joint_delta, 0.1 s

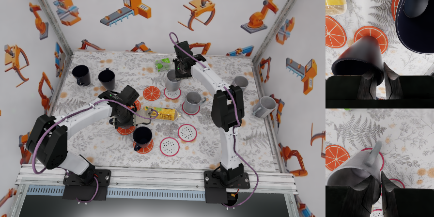R joints 25 125 112 -43 8 13, 490 -104 123, 56 10 -82, 16 -99 0, 10. L joints -35 84 58 -53 4 50, 225 166 87, 10 -17 -98, -99 -7 -9, 11. Camera -168 -2 953, 49 -2 -87, 2 -100 3

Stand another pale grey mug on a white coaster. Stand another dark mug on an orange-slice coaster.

R501525503495501500490 L502545500498503501489
